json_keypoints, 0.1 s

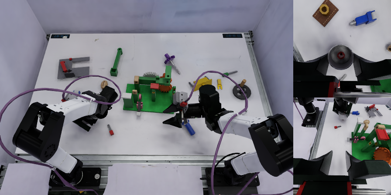R 218 -51 116, 4 97 -23, 100 -4 2, 42. L 249 294 41, 28 65 -70, 92 -39 1, 72. Camera -155 3 955, 48 2 -88, 0 -100 -2
{"right": {"points": [212.8, -168.2, 143.7, 186.7, -50.2, 115.6, 249.2, -52.7, 116.7]}, "left": {"points": [214.7, 215.9, 125.2, 291.0, 275.8, 41.0, 206.5, 311.9, 40.2]}}

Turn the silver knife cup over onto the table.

{"right": {"points": [214.7, -166.5, 151.9, 188.7, -48.5, 124.1, 250.6, -50.9, 125.3]}, "left": {"points": [214.0, 215.3, 130.3, 271.5, 283.3, 45.9, 224.6, 303.3, 45.5]}}
